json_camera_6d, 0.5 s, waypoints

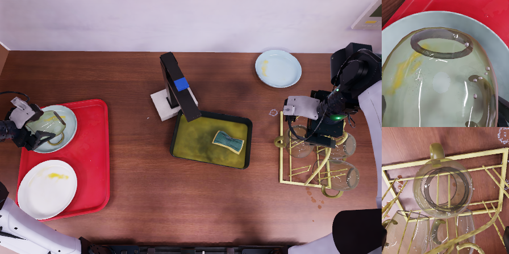R 331 -1 555, 12 36 93, 30 -90 31, 95. L -506 1 695, 33 -7 94, 73 65 -21, 91. Camera 707, 0 -36 -93
{"right": {"position": [0.331, -0.001, 0.555], "rotation": [-0.947, -0.238, 0.215, 0.297, -0.904, 0.308], "gripper": 0.095}, "left": {"position": [-0.506, 0.001, 0.695], "rotation": [0.594, -0.759, -0.267, 0.732, 0.647, -0.213], "gripper": 0.091}}

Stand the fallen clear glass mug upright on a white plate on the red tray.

{"right": {"position": [0.331, -0.001, 0.555], "rotation": [-0.947, -0.238, 0.215, 0.297, -0.904, 0.308], "gripper": 0.096}, "left": {"position": [-0.506, -0.005, 0.677], "rotation": [0.594, -0.759, -0.266, 0.734, 0.647, -0.205], "gripper": 0.050}}
